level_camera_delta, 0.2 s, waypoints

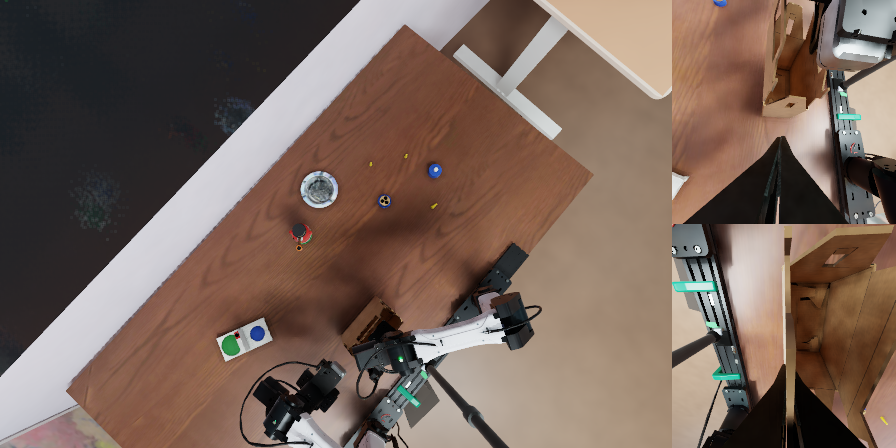R 129 1185 -157, -1 100 -5, -75 3 66, 3. L -16 1158 -235, 53 76 38, 73 -18 -66, 0. Camera 1345, -1 99 13, 100 1 0

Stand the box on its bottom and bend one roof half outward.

R515505488499499502497 L513488503500499500500
